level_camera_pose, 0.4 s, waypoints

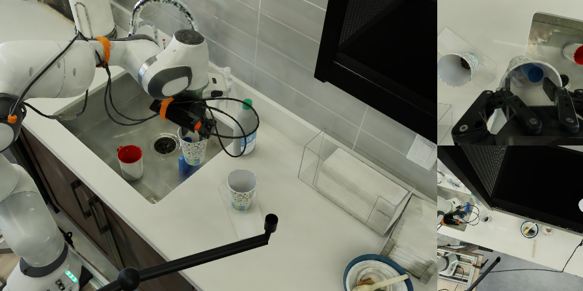R -71 991 871, -1 100 -2, -83 0 55, 54. Camera 1203, 0 76 65, 100 0 0
R482748468499600498417500555054

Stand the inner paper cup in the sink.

R457765477500600500417500556054
